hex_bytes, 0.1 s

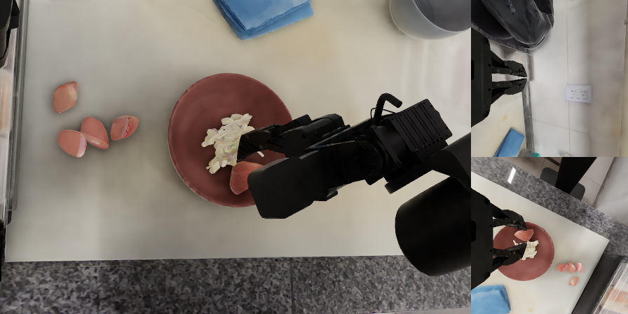R 259 661 123, -21 98 3, -43 -12 90, 37. L -61 527 337, 6 28 96, 100 2 -7, 4. Camera 716, 33 92 20, 94 -34 0

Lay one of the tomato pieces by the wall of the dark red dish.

80080080080080080087F800800800800800800F5C
